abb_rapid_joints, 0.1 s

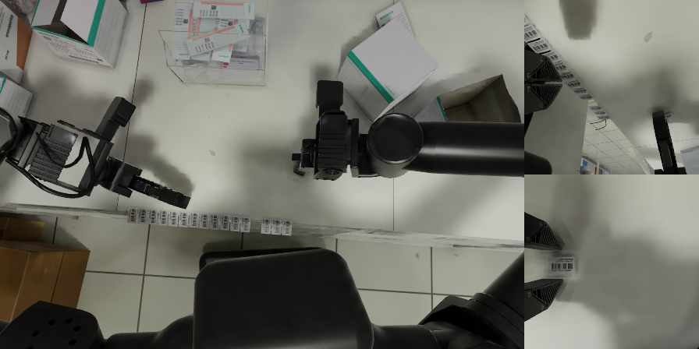R joints 84 -129 -70 -131 -166 2 -74, 309 -110 12, 0 0 -100, -11 -99 0, 34. L joints -48 75 -48 -111 135 82 10, 240 163 78, -28 -70 -66, -33 -58 75, 2. Camera 150 5 849, 18 0 -98, -3 -100 0
T_ROB_R: MoveAbsJ [84.2,-129.3,-70.3,-131.3,-165.6,1.6,-74.1], vmax, fine, tool0;
T_ROB_R: g_MoveTo 34.4;
T_ROB_L: MoveAbsJ [-47.9,74.7,-48.1,-110.7,135.3,81.5,10.1], vmax, fine, tool0;
T_ROB_L: g_MoveTo 2.1;

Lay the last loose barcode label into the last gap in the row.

T_ROB_R: MoveAbsJ [84.2,-129.3,-70.3,-131.3,-165.6,1.5,-74.1], vmax, fine, tool0;
T_ROB_R: g_MoveTo 31.8;
T_ROB_L: g_MoveTo 2.4;
